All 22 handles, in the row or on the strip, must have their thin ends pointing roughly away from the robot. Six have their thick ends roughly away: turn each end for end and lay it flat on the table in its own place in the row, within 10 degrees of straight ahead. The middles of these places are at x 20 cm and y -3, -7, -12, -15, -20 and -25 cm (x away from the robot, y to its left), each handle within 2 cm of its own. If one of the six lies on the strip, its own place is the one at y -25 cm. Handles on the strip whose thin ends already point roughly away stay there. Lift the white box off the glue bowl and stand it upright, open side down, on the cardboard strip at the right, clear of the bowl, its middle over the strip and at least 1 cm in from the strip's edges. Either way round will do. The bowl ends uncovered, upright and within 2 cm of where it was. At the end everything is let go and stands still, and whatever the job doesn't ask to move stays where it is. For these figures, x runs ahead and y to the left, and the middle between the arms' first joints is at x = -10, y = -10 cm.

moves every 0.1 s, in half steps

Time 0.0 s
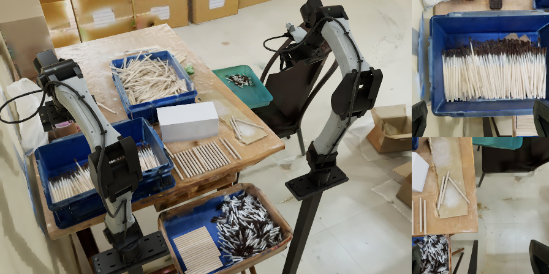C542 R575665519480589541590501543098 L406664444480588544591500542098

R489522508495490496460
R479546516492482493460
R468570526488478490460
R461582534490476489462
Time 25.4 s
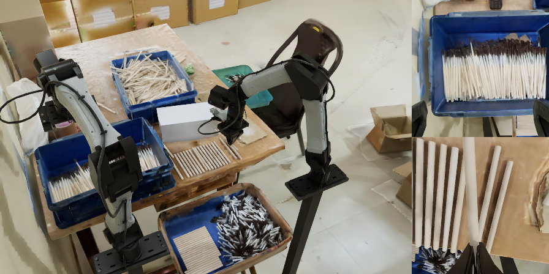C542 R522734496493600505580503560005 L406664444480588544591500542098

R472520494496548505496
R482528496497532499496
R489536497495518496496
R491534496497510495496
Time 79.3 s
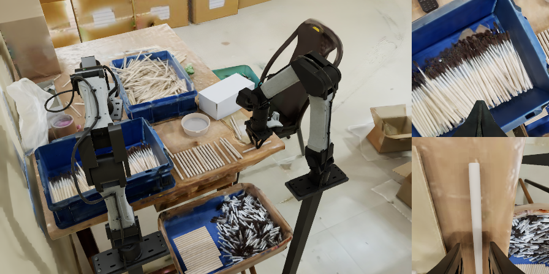C542 R549744506498600501547502412025 L427682464500591541600501497000

R497468508511458508500
R502480504508412503500
R505490497507374496500
R504494495507354492500
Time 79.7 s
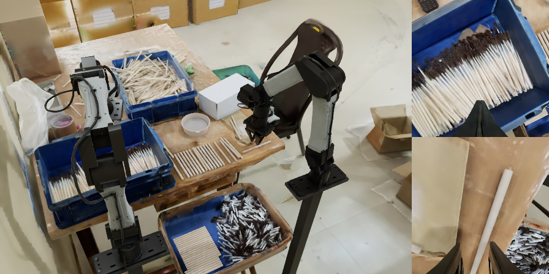C542 R548742507496600504576506435025 L427682464500591541600501497000

R503494494507344492500
R503494494507340492500
R503494494509336491500
R503494494509336491500
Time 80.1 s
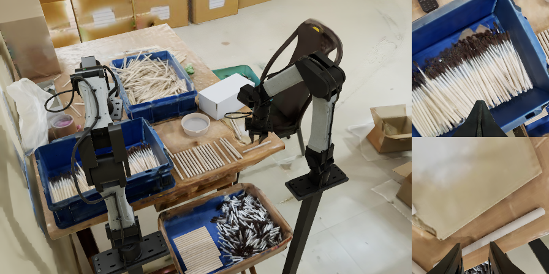C542 R548742507497600505600503504025 L427682464500591541600501497000

R503494494509334491500
R504494495509334491500
R504494495509334491500
R503494494509334491500
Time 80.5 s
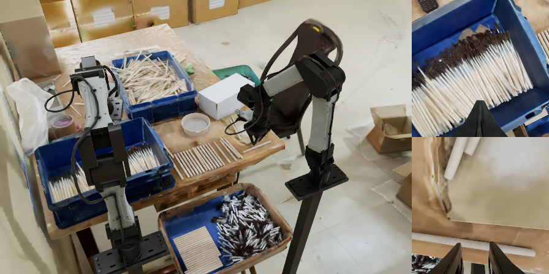C542 R549742506497600506568498573025 L427682464501591541600501497000

R503494494509334491500
R503494494509334491500
R503494494509334491500
R503494494507334492500
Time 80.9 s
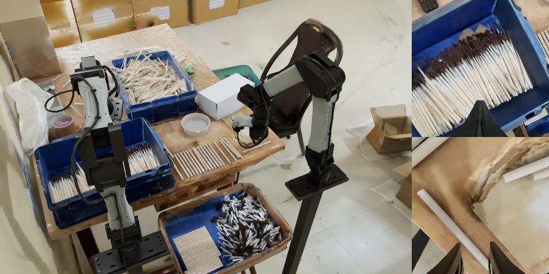C542 R550742507498600507496493600025 L427682464501591541600501497000

R503494494504378495500
R502494495504422498500
R501494493501460502500
R502494495501480502500
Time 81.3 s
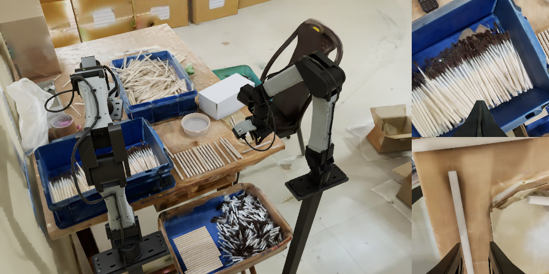C542 R550742507497600507458492590025 L427682464501591541600501497000

R503494492499490503500
R502494495499494503500
R502494495
R501494493
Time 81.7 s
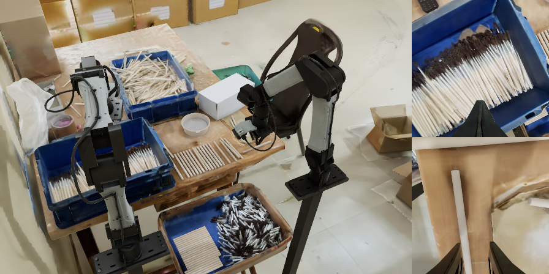C542 R550742507497600507455492589025 L427682464501591541600501497000

R501494493
R501494493
R502494495
R502494495
R502494495
R501494493
R501494493
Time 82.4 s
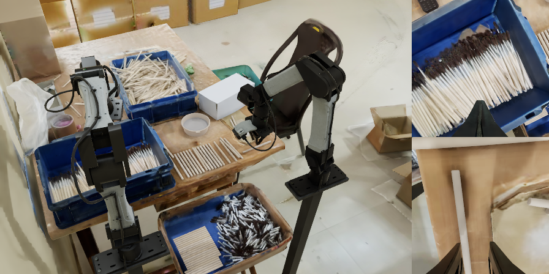C542 R550741507497600508455492589025 L427682464500591541600501497000

R503496492
R503498492
R503498492
R503498492
R503498492
R503498492
R503498492
R503498492
R503498492
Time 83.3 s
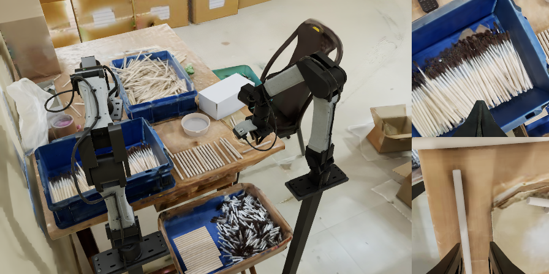C542 R550741507497600508455491589025 L427682464500591541600501497000

R502500495
hold
hold
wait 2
R501508497497502499500
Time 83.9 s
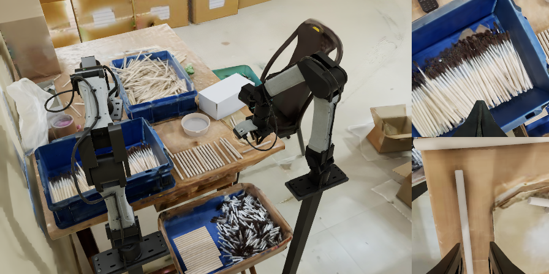C542 R550741506496600508455492589025 L427682464500591541600501497000

R504512498495504496500
R504516500495504496500
R505522497494504494500
R507526496492504493500
R506528494491504491500
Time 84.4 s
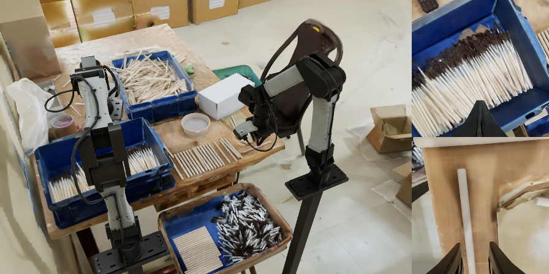C542 R551743506498600506455494589025 L427682464500591541600501497000

R506526494492504493500
R506524494494504492500
R504524495494504494500
R506526494494502492500
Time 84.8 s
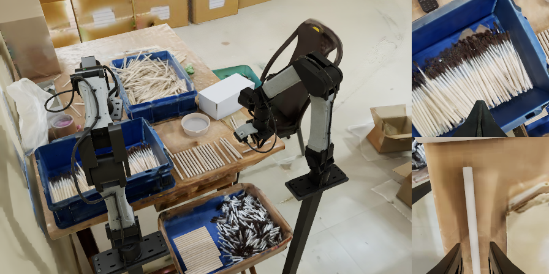C542 R552745505500600503455497589025 L427682464500591541600501497000

R506528494492502493500
R507528492492502493500
R506526494494502492500
R506526494494502492500
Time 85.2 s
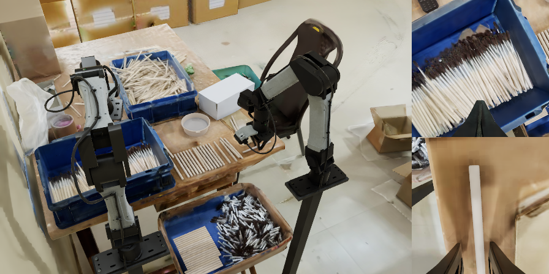C542 R552746504502600501455500589025 L427682464500591541600501497000

R500500500500500500500
hold
R500498500
hold
R500500500500500500474
R500500500500500500474
R500500500500500500491
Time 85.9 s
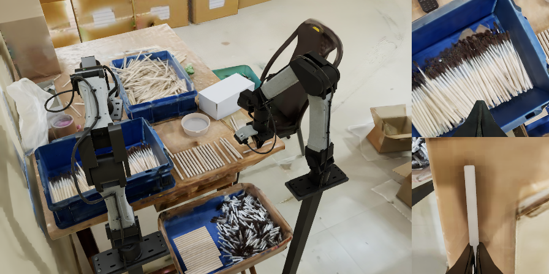C542 R552746504502600501455500589005 L427682464500591541600501497000

hold
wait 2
R491476509508500507496
R485454519515500512496
R477430526524500519496
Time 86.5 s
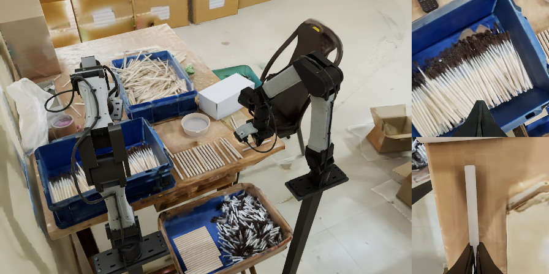C542 R551743506498600505455494589005 L427682464500591541600501497000

R475418529527500522496
R474444516516516514496
R475474504503532505496
R466498495494548501496
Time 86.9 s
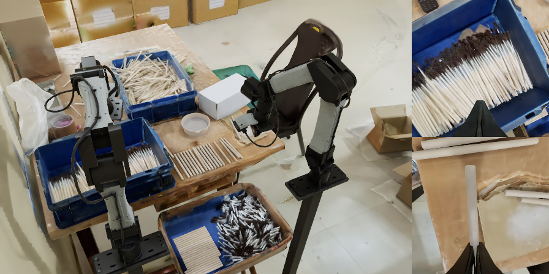C542 R548734507491599513463484592005 L427682464500591541600501498000

R452502496493554499496
R445502495493560499496
R448502496492562497496
R448502496495564498496
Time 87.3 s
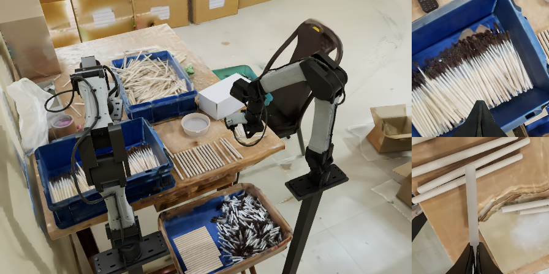C542 R540734505493599510487489598005 L427682464500591541600501498000

R450504495495566498496
R449506493495566498496
R450506495493566499496
R448506496494564501496
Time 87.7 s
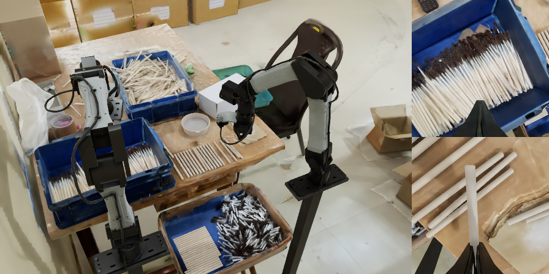C542 R533734503496600508515493599005 L427682464500591541600501498000

R447504494494564501496
R445504490495564503496
R443506490493564504496
R442508488493564504496
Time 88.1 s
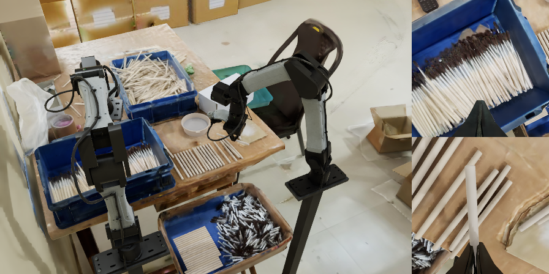C542 R525734501496600506542496591005 L427682464500591541600501498000

R440508489494564506496
R440508489494564506496
R440506489495564507496
R441508491497564506496
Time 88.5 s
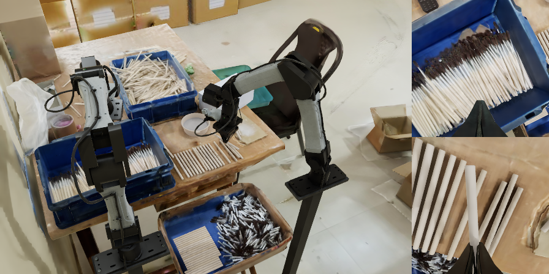C542 R518734499495600504566501575005 L427682464500591541600501498000

R443508491497564506496
R449508493497562508496
R457508496497562508496
R470520500499546503496
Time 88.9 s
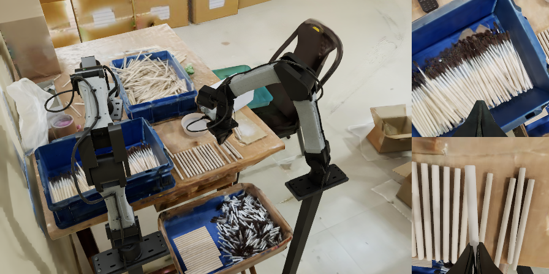C542 R513734497493600503584504554005 L427682464500591541600501498000

R475528504500530500496
R480532506501516497496
R482530505501510497496
R482524505501506497496
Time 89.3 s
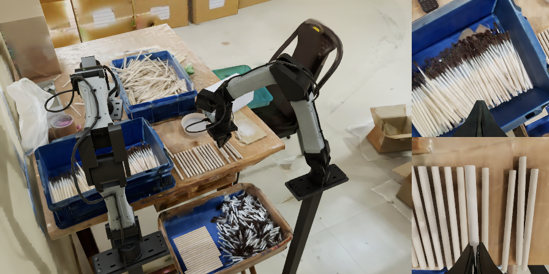C542 R513738496496600501589503546005 L427682464500591541600501498000

R482524505
R483526507503502496496
R485526506
R483522507
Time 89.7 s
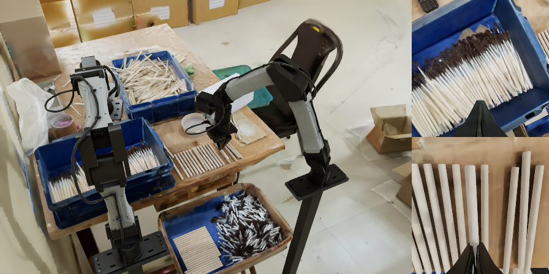C542 R513740496498600499589502545005 L427682464500591541600501498000

R483516507
R481512508
R483512507
R483512507
R483512507
R483512507
R483512507
R483512507
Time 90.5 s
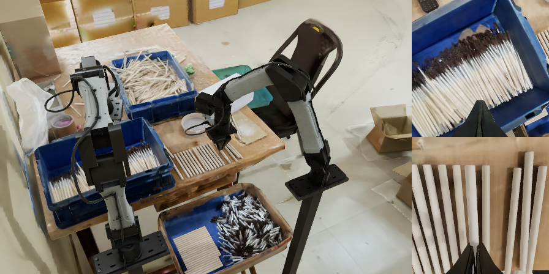C542 R513741496498600499589502545005 L427682464500591541600501498000

R486510507
R489504508
R493498508
R497498506
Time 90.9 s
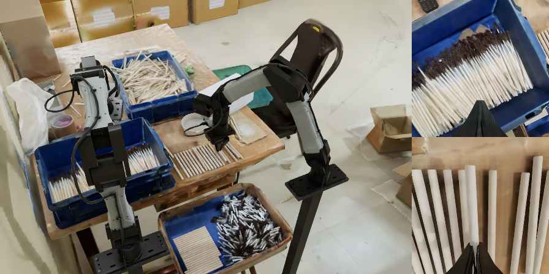C542 R511742496497600500589502545005 L427682464500591541600501498000

R498498505
R498500505
R500500504
R500500504
R500500504
R500500504
R500500504
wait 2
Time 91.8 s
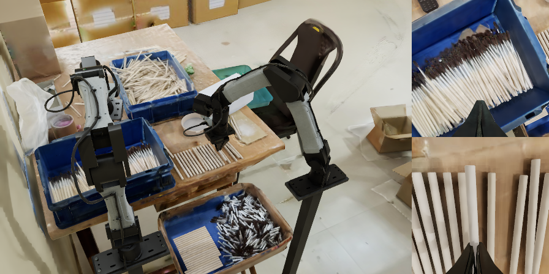C542 R511742497498600501589502545005 L427682464500591541600501498000

hold
hold
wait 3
R500504496499504498496
R501510493499508498496
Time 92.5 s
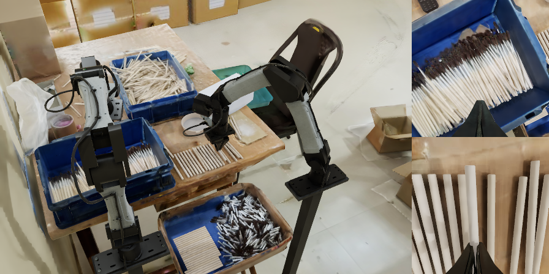C542 R511742497498600502590501544005 L427682464500591541600501498000

R503514494498508496496
R506516494497506495496
R509518495497504495496
R509518495497502495496
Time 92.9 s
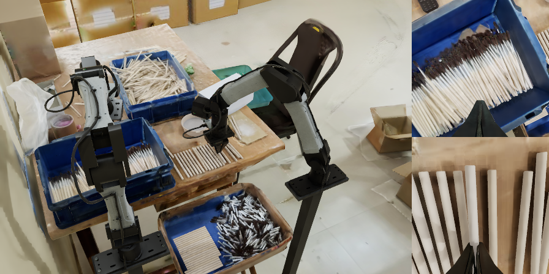C542 R511745496500600500591500542005 L427682464500591541600501498000

R510516497497502495496
R509516495497500495496
R511516494497500495496
R511516494497500495496
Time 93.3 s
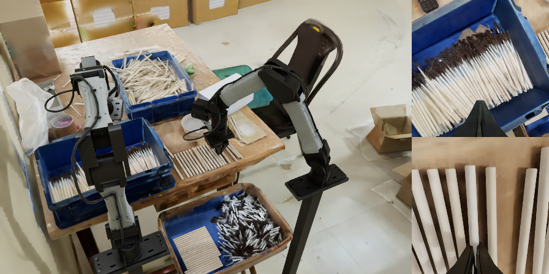C542 R512746496501600500591499542005 L427682464500591541600501498000

R500500500500500500496
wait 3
R502500499500500500514
R502500499500500500505
hold
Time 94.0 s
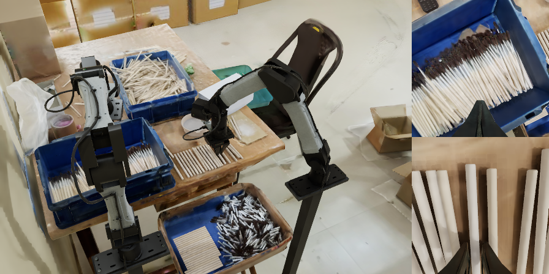C542 R512746496501600500591499541012 L427682464500591541600501498000

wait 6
R495476503503500505500
R486452507507500512500
R481426510510500519500
R473402514514500527500
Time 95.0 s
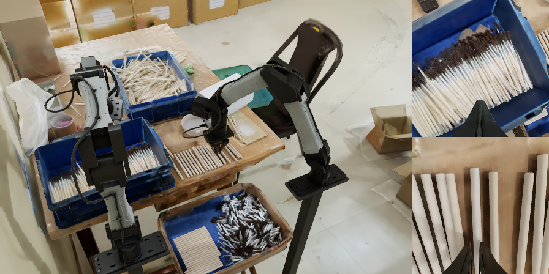C542 R510742496497600502591502541009 L427682464500591541600501498000

R458420502510498519509
R446454488503496510509
R458482484499498503505
R463502481496498497500
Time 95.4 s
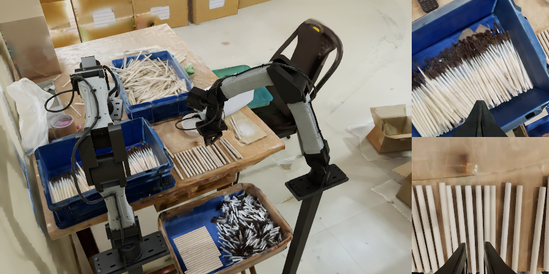C542 R502734495489599506590507544018 L427682464500591541600501498000

R476512481494500492500
R475508486494500494500
R487514489494500494491
R503518492494500492491
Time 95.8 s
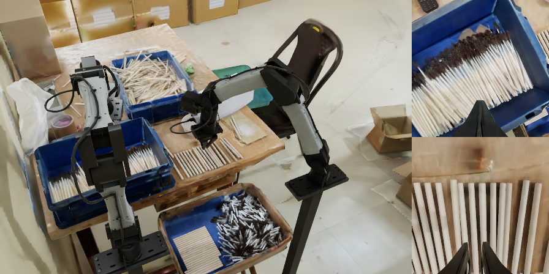C542 R499736493492600504589505544011 L427682464500591541600501498000

R509522495495500491495
R507522496495500491500
R504518498494500494500
R504516498495500496500
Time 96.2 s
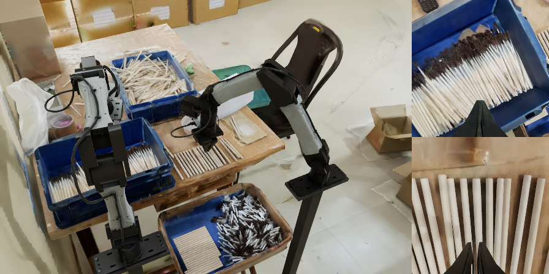C542 R500740493496600502590503544007 L427682464500591541600501498000

R504516498495500496500
R504516498495500496500
R502514499
R502508499
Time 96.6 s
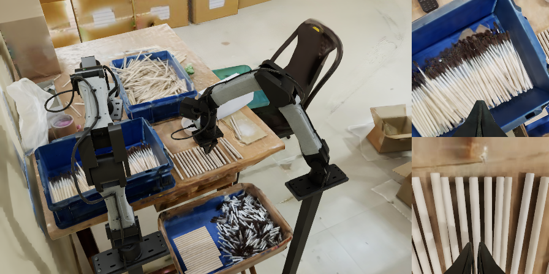C542 R501742493498600502590501544007 L427682464500591541600501498000

hold
hold
hold
R498504496497502499500
R500506491499504498500
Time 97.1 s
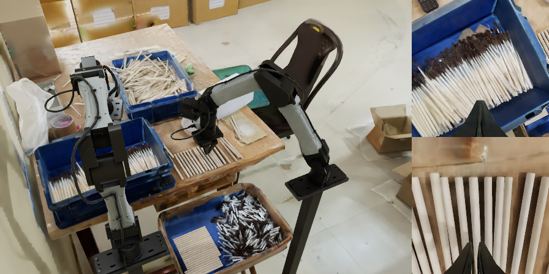C542 R500742493498600501590501544007 L427682464500591541600501498000

R500510487498506496500
R502514487498506496500
R505520488497504495500
R508522494497502495500
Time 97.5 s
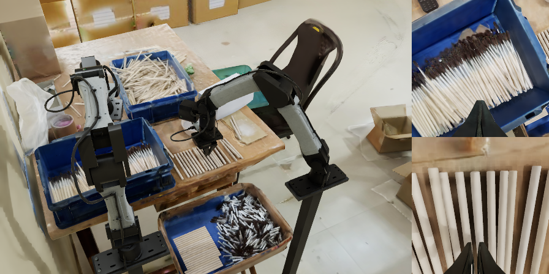C542 R500743491499600501591500542007 L427682464500591541600501498000

R509522495497502495500
R509522495497502495500
R509522495497500495500
R509522495497500495500
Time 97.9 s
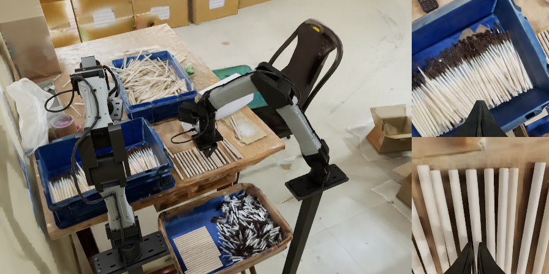C542 R501745491501600500591499542007 L427682464500591541600501498000

R511526494498500492500
R512530493498500492500
R500500500500500500500
hold
R500498500
hold
R496484502502500504500
R490468503504500507500
R498458526504506512500
R505450547505514513500
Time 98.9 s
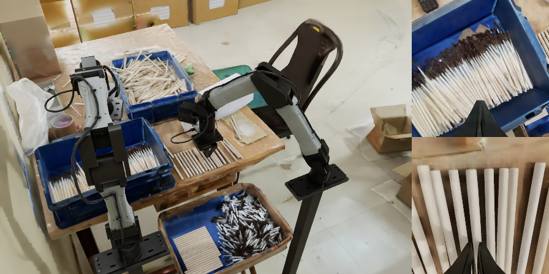C542 R501745491501600500591499541007 L427682464500591541600501498000

R504452546505512513500
R503448539505510513500
R497450524505506513500
R488460499503500510500
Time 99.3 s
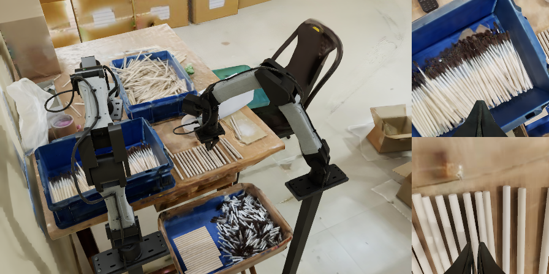C542 R502741497498600502593501536007 L427682464500591541600501498000

R484468483502494508500
R482476474501492506500
R481476472501492506500
R487484480500494504500
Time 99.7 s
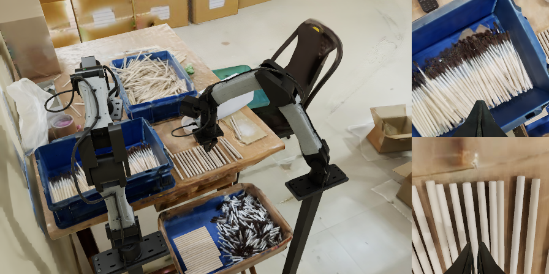C542 R501741494498600502592502540007 L427682464500591541600501498000

R494488489
R497494495498498501500
R497494495
R499500494
R502506495497500499500
R502506495
R502506495
R499506494
R502506495
R502506495
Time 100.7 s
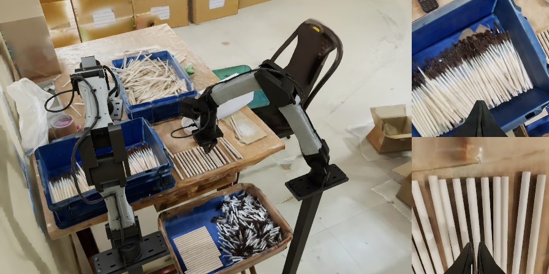C542 R500741493498600501592502540007 L427682464500591541600501498000

R500504496
R500504496
R500504496
R500504496
R500504496
R500504496
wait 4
R500504496499498498500
R500508491
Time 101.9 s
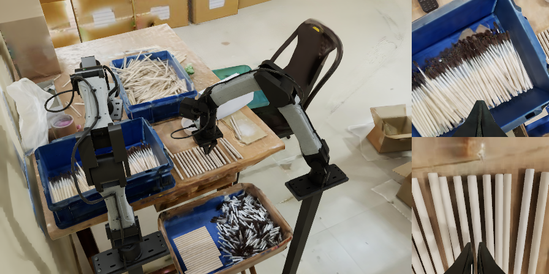C542 R500742492498600500591501540007 L427682464500591541600501498000

R502510490
R503512492498498496500
R504514495
R508518498497500495500
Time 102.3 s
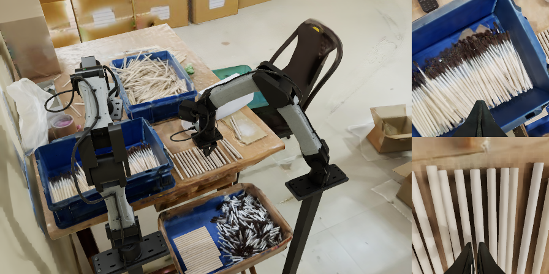C542 R500744491500600500591500541007 L427682464500591541600501498000

R508518498
R508516498497500495500
R508516498
R508518498499500494500
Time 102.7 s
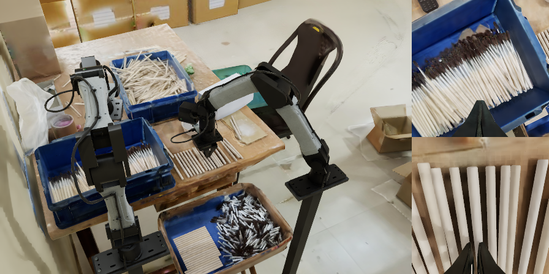C542 R501745491501600499591500541007 L427682464500591541600501498000

R510524497498500492500
R500500500500500500500
hold
R500500500
